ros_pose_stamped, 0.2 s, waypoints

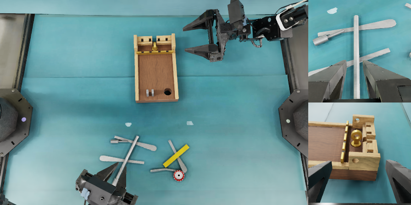R 251 -99 69, -4 98 -17, 100 5 6, 60. L -131 94 40, 75 -34 -57, -42 -91 0, 18. Camera -134 -1 685, 28 1 -96, 1 -100 0
right_pose: {position: {x: 0.2508, y: -0.0988, z: 0.0687}, orientation: {x: -0.514, y: -0.568, z: -0.459, w: 0.449}}
right_gripper: {position: 0.0602}
left_pose: {position: {x: -0.1311, y: 0.0939, z: 0.0399}, orientation: {x: 0.866, y: -0.191, z: 0.452, w: 0.097}}
left_gripper: {position: 0.0184}

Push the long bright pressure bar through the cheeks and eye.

right_pose: {position: {x: 0.2542, y: -0.0880, z: 0.0567}, orientation: {x: -0.523, y: -0.547, z: -0.448, w: 0.475}}
right_gripper: {position: 0.0600}
left_pose: {position: {x: -0.1311, y: 0.0939, z: 0.0400}, orientation: {x: 0.865, y: -0.190, z: 0.454, w: 0.102}}
left_gripper: {position: 0.0174}
